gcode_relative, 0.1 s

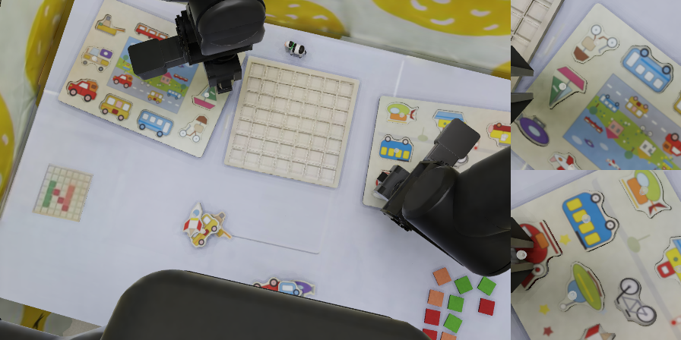R 298 -200 26, 16 -7 -98, -40 -92 0, 16. L 405 152 73, -3 3 -100, 85 52 -1, 17. Camera 149 20 821, 15 4 -99, 26 -97 0

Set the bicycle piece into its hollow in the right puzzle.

T1 G91 G1 X-0.1 Y-0.1 Z7.0 A0.0 B0.0 C0.0 S17.2
T2 G91 G1 X0.0 Y0.0 Z0.0 A0.0 B0.0 C0.0 S17.4
